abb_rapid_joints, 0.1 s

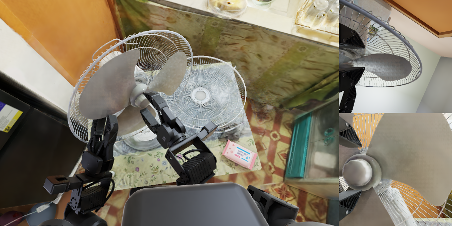R joints -7 -20 64 -144 -100 -45 -37, 372 100 376, 79 60 -14, -33 22 -92, 76. L joints 50 28 -9 -135 38 -38 -9, 313 199 405, 88 -22 42, -41 -81 42, 35. Camera 143 21 898, 35 1 -94, 2 -100 0
T_ROB_R: MoveAbsJ [-7.0,-19.9,63.6,-143.6,-100.1,-44.6,-37.3], vmax, fine, tool0;
T_ROB_R: g_MoveTo 75.6;
T_ROB_L: MoveAbsJ [49.8,27.7,-9.1,-135.0,37.6,-38.4,-9.1], vmax, fine, tool0;
T_ROB_L: g_MoveTo 35.3;

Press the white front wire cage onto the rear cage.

T_ROB_R: MoveAbsJ [-7.0,-20.6,64.0,-144.0,-99.3,-44.2,-37.8], vmax, fine, tool0;
T_ROB_R: g_MoveTo 86.1;
T_ROB_L: MoveAbsJ [50.2,27.7,-9.2,-135.0,37.6,-38.7,-9.4], vmax, fine, tool0;
T_ROB_L: g_MoveTo 36.1;
